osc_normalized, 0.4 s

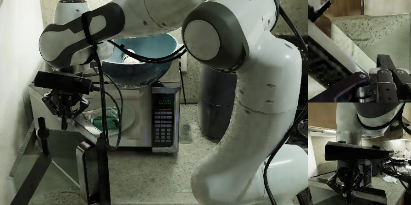R 330 428 268, -8 15 -99, 12 98 14, 1. Camera -675 237 928, 86 -5 -51, -5 -100 0

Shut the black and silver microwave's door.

[0.236, -0.366, -0.013, -0.132, -0.515, -0.220, 0.99]
